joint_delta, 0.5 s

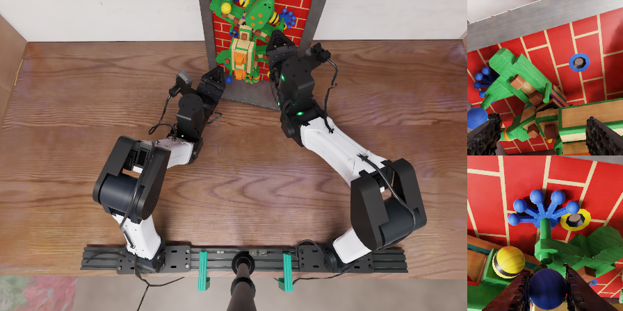R joints 24 99 66 31 17 82, 513 -84 296, 99 11 -5, -3 -17 -98, 23. L joints -21 111 48 57 0 -75, 495 74 170, 94 -33 -8, -2 -30 95, 57. Camera 0 21 873, 34 1 -94, 0 -100 -1

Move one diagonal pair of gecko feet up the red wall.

R500500500500500500489 L479637535551480430502
